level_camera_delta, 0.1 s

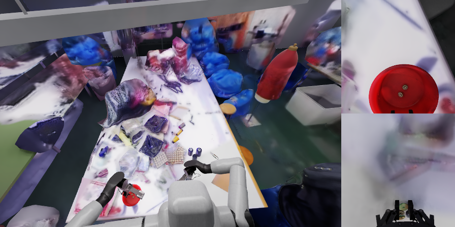R 118 1237 375, 1 100 0, -58 0 82, 15. L -355 1150 272, 0 100 0, -38 0 -93, 26. Camera 1247, -2 72 70, 100 3 0

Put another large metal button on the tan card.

R500495499500500500485 L500500500500500500501
